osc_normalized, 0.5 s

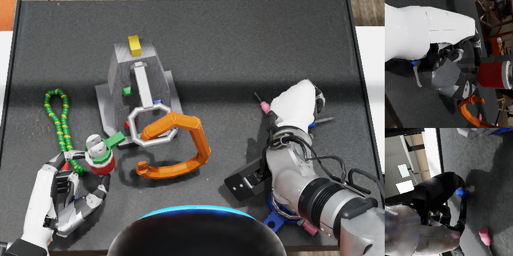R 401 -213 8, 15 -54 -83, 96 27 0, 20, tips 5 82 182, -5 120 178, -14 82 116, -32 84 115, -51 89 116. L 277 122 125, 55 -83 6, -83 -55 4, 29, tips -3 -80 182, -12 -124 180, -21 -81 116, -38 -83 114, -56 -87 113. Camera 2 17 861, 42 -3 -91, -1 -100 3

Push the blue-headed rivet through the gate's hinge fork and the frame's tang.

[0.000, -0.003, -0.001, 0.000, 0.000, 0.000, 0.82, 0.000, 0.020, -0.007, 0.000, -0.017, -0.006, 0.000, 0.000, 0.000, 0.000, 0.000, 0.000, 0.000, 0.000, 0.000, 0.000, 0.000, 0.000, 0.000, 0.000, 0.000, 1.00, 0.000, 0.000, 0.000, 0.000, 0.000, 0.000, 0.000, 0.000, 0.000, 0.000, 0.000, 0.000, 0.000, 0.000, 0.000]
